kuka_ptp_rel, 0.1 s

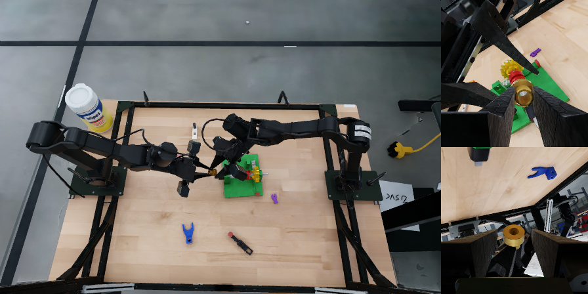R joints -12 110 77 -11 -40 -10, -1 40 159, -52 67 -54, -86 -39 34, 42. L joints 0 78 33 19 0 31, -5 63 168, -3 -90 -43, -86 24 -45, 16. Camera -290 17 1021, 41 1 -91, 1 -100 0

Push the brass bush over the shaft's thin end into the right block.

R: PTP_REL {A1 -0.04, A2 -0.06, A3 -0.03, A4 -0.08, A5 -0.01, A6 -0.01}
R: GRIP(12.7)
L: PTP_REL {A1 -0.03, A2 -0.03, A3 -0.01, A4 0.03, A5 0.06, A6 0.00}
L: GRIP(1.1)
